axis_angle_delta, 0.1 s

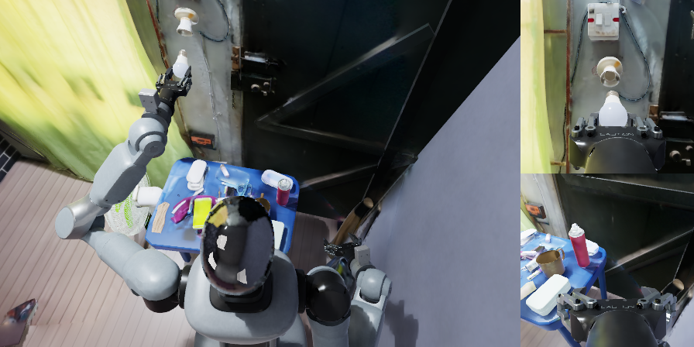R 294 -332 208, 78 20 -60, 24 -97 -1, 101. L 624 233 727, 99 -12 -2, -12 -99 2, 50. Camera -165 -44 1351, 54 2 -84, 4 -100 1

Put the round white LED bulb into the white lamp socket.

left position: 2.0 0.1 1.1; rotation: -0.11 0.82 0.56 0.8; gripper: 0.8
